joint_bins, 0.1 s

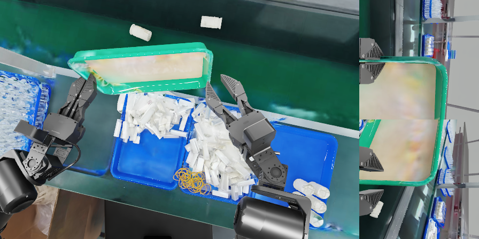R joints -10 -18 -16 -136 -5 76 44, 543 -258 264, 80 43 -43, 45 -89 -5, 33. L joints -20 40 -29 -124 58 33 33, 565 79 243, 90 -32 -29, -32 -95 7, 4. Camera 450 -203 871, 1 7 -100, -1 -100 -7

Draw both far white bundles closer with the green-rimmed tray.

125 130 132 136 129 123 125 55 128 128 128 128 128 128 128 0
